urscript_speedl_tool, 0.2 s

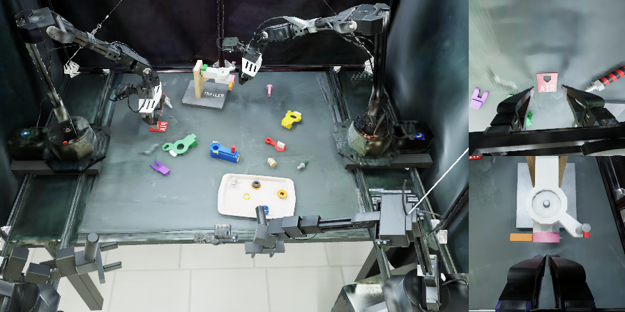R 30 914 1129, -40 91 9, 20 -1 98, 0. L -259 977 999, 1 100 0, 8 0 100, 59. Camera 1017, 0 76 65, 100 0 0

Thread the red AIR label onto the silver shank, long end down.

speedl(in_tool([0.007, 0.004, 0.006, 0.00, 0.00, 0.00]), a=5) # right
rq_move(255) # right
speedl(in_tool([0.000, 0.000, 0.025, 0.00, 0.00, 0.00]), a=5) # left
rq_move(0) # left
